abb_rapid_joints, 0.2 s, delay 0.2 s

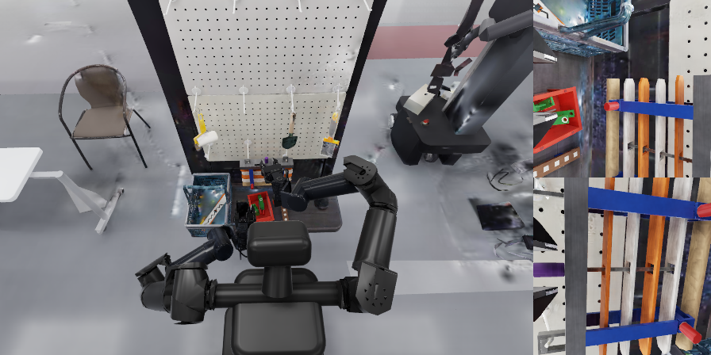R joints -105 -21 130 -105 63 24 52, 589 20 381, 90 23 -38, -25 97 0, 35. L joints -13 42 -50 -127 63 21 69, 435 123 235, 87 4 -50, 4 -100 0, 47. Camera -156 18 1342, 57 1 -82, 0 -100 -1
T_ROB_R: MoveAbsJ [-105.3,-20.7,129.6,-104.6,62.8,24.3,52.3], vmax, fine, tool0;
T_ROB_R: g_MoveTo 35.0;
T_ROB_L: MoveAbsJ [-13.4,42.1,-49.9,-127.3,63.4,21.3,68.7], vmax, fine, tool0;
T_ROB_L: g_MoveTo 47.0;

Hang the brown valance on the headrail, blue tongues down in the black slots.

T_ROB_R: MoveAbsJ [-108.2,-25.7,130.7,-117.0,64.3,25.8,58.3], vmax, fine, tool0;
T_ROB_R: g_MoveTo 36.1;
T_ROB_L: g_MoveTo 48.1;
